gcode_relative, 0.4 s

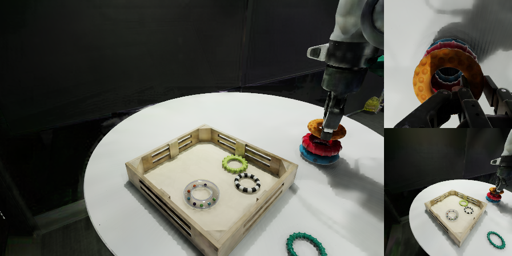R 516 36 93, 0 -1 -100, -51 86 -1, 25. Camera 281 549 376, 77 -42 -49, -50 -86 -4

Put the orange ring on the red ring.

G91 G1 X0.4 Y0.4 Z-10.6 A0.0 B0.0 C0.0 S0.5
